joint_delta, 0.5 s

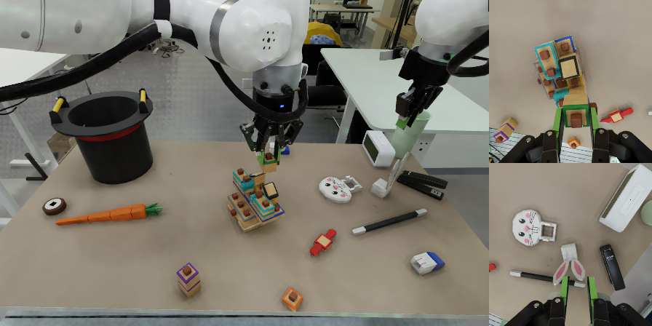R joints 23 -8 -22 -118 -1 115 -24, 537 -410 222, 7 2 -100, 47 -88 2, 22. L joints -46 15 -1 -93 0 107 -60, 433 -57 187, -1 1 -100, 29 -96 -1, 31. Camera -64 7 562, 78 -1 -62, -1 -100 1

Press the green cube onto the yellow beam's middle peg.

R500500500500500500500499 L500500509474497529430469
